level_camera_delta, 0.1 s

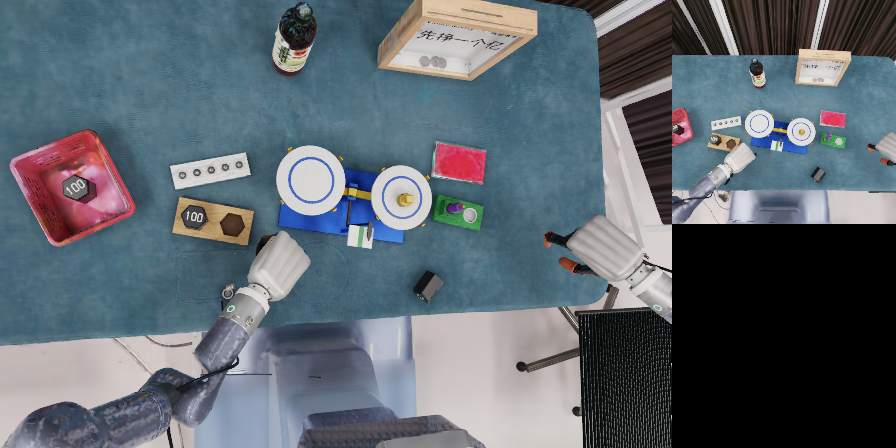R 621 742 -8, -18 97 -18, -71 0 70, 33, tips -14 95 124, -27 129 139, -29 76 89, -43 78 74, -58 79 61. L 107 867 -32, 8 99 -10, 75 0 67, 35, tips 6 93 123, 26 123 144, 23 80 76, 40 82 68, 57 81 60. Camera 894, 25 97 5, 97 -25 0

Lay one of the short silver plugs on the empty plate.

R500500500500500500506t500500499i500499500 L500513501500500500497t500500500i500500500
